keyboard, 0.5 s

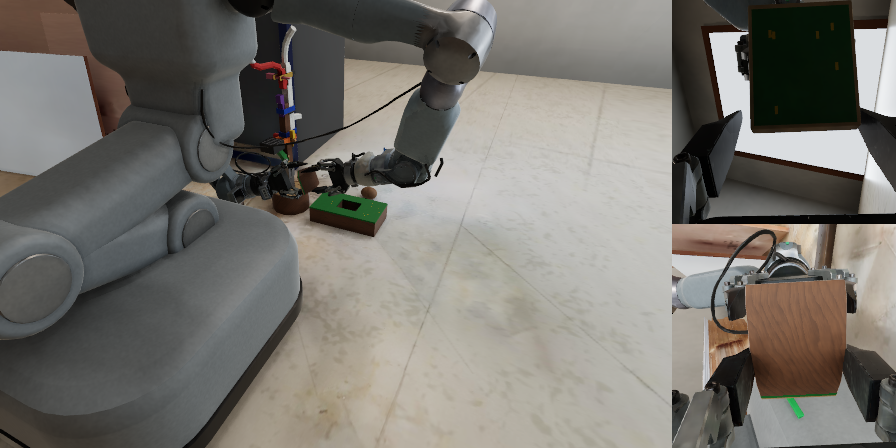R -76 506 968, -86 34 37, 31 94 -15, 53. L -73 506 996, 86 -34 -37, 32 94 -14, 72. Camera 755, 0 56 83, 100 0 0

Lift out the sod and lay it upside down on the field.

R> x41 L> a19 f7 w7 x1
